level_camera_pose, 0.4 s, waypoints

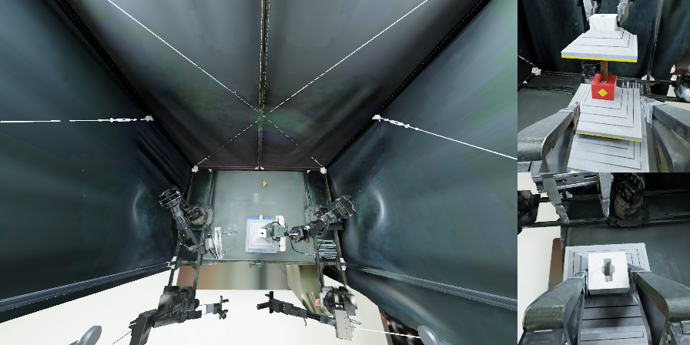R 33 790 41, -86 51 2, 2 0 100, 36. L -104 852 15, 98 4 18, 18 -4 -98, 60. Camera 1234, 1 90 43, 100 -1 0
R508697260414551502502500600036 L474713254598504518518496402060

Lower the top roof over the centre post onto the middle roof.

R508700260414551502502500600022 L474713254598504518518495402060
